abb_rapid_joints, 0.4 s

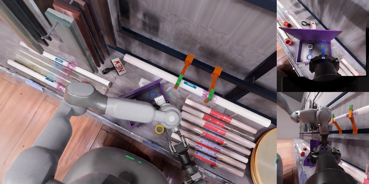R joints -62 39 -20 90 28 42 -9, 387 -78 209, 62 78 7, 78 -62 10, 39. L joints 4 -76 57 -82 -126 -36 -87, 487 24 117, 31 24 -92, 78 -62 10, 16. Camera 181 -19 1291, 26 13 -96, 45 -89 0
T_ROB_R: MoveAbsJ [-61.7,39.2,-19.5,90.2,28.5,42.2,-8.5], vmax, fine, tool0;
T_ROB_R: g_MoveTo 39.3;
T_ROB_L: MoveAbsJ [4.1,-76.1,56.7,-81.6,-125.9,-35.6,-87.2], vmax, fine, tool0;
T_ROB_L: g_MoveTo 15.7;

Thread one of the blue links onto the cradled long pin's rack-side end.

T_ROB_R: g_MoveTo 39.7;
T_ROB_L: MoveAbsJ [6.1,-68.6,49.2,-89.9,-134.5,-33.0,-81.9], vmax, fine, tool0;
T_ROB_L: g_MoveTo 0.0;
